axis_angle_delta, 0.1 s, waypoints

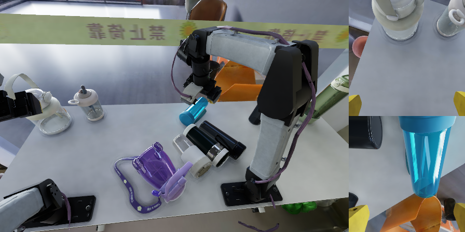R 346 -185 147, 13 -24 -96, 72 68 -8, 86. L 184 378 236, 46 17 -87, 35 -94 0, 93. Camera -95 -5 542, 64 -10 -76, -10 -99 5

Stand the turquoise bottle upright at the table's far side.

right position: -0.2 3.0 -1.3; rotation: 0.83 0.32 0.46 10.0; gripper: 8.6
left position: 0.1 0.0 0.0; rotation: -0.06 1.00 0.03 0.3; gripper: 9.4
